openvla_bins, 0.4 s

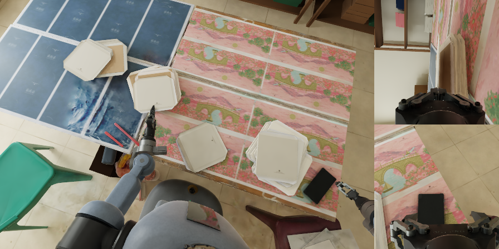R 678 284 829, 29 -3 96, 71 68 -19, 102. L -167 -87 972, 6 -89 45, -2 45 89, 2. Camera 994, 1 -29 -96

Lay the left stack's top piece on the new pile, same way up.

128 128 128 128 128 128 255 128 124 113 129 128 129 0
